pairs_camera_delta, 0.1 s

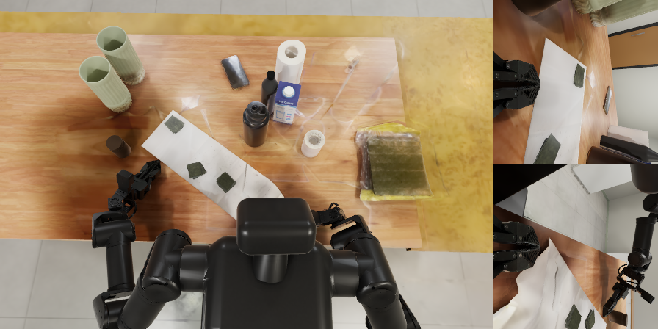R 84 242 1181, -87 28 40, -16 -94 31, 0. L -350 -5 1263, 38 -63 67, 91 40 -13, 0. Camera 1210, -1 -30 -95

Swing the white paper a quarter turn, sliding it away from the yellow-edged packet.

R: position x=-9 y=+1 z=+3 rotation rx=-0.4 ry=+0.4 rz=-0.1 | L: position x=-1 y=-8 z=+9 rotation rx=-0.9 ry=-0.3 rz=-1.2
